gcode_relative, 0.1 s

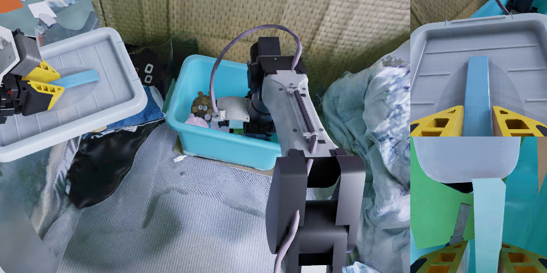R 494 -54 35, 13 6 -99, 98 13 13, 19. L 379 291 262, 54 -64 -54, -80 -58 -12, 22. Camera 110 -15 704, 45 9 -89, 20 -98 0

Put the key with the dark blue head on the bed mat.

T1 G91 G1 X3.4 Y0.0 Z-2.7 A0.1 B-1.8 C-1.0 S6.6
T2 G91 G1 X0.0 Y0.0 Z0.0 A0.0 B0.0 C0.0 S11.4
